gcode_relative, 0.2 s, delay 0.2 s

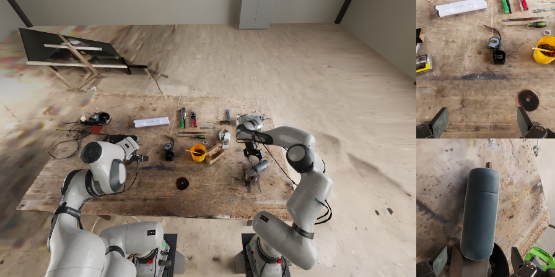R 509 -341 92, -56 -30 -77, -50 -63 60, 87. L 349 358 405, 49 1 -87, -3 -100 -3, 89. Camera -117 -15 1149, 63 1 -78, 0 -100 -1

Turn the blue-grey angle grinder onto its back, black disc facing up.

T1 G91 G1 X-1.5 Y-4.9 Z3.2 A4.9 B-6.0 C-2.1 S87.0
